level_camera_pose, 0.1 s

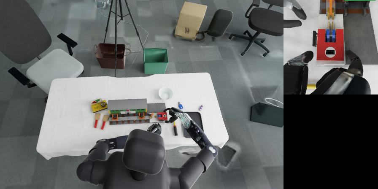R 196 1147 413, -61 79 -3, -5 0 100, 68, tips 17 -2 125, 22 92 147, 6 39 86, -11 34 83, -29 33 81. L 121 1135 343, 15 39 91, 92 -40 2, 26, tips -35 10 128, -33 68 144, -11 34 85, 6 36 82, 22 39 80. Camera 1197, 1 89 46, 100 -2 0
R549787353439579497495500600068t500500500i500500500m500500500r500500500l500500500 L530784336515539591592460502026t500500500i500500500m500500500r500500500l500500500

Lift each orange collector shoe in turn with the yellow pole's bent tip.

R551786353439579495492500600076 L522782335516541590593463501036
